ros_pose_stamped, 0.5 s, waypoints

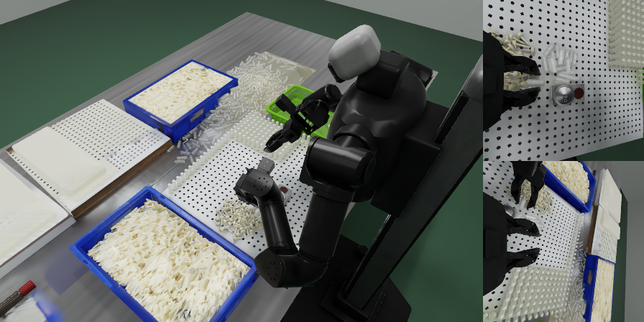R 355 -33 167, 58 25 -77, 33 -94 -6, 30. L 270 131 17, 1 -37 -93, -100 -2 0, 31. Camera -124 772 1075, 41 -55 -73, -80 -60 0
right_pose: {position: {x: 0.3545, y: -0.0327, z: 0.1670}, orientation: {x: -0.930, y: -0.149, z: -0.326, w: 0.085}}
right_gripper: {position: 0.0297}
left_pose: {position: {x: 0.2701, y: 0.1310, z: 0.0169}, orientation: {x: 0.700, y: -0.688, z: 0.136, w: 0.133}}
left_gripper: {position: 0.0315}

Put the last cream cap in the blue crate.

right_pose: {position: {x: 0.3545, y: -0.0328, z: 0.1670}, orientation: {x: -0.930, y: -0.148, z: -0.326, w: 0.085}}
right_gripper: {position: 0.0303}
left_pose: {position: {x: 0.2688, y: 0.1303, z: 0.0136}, orientation: {x: 0.700, y: -0.688, z: 0.135, w: 0.134}}
left_gripper: {position: 0.0034}
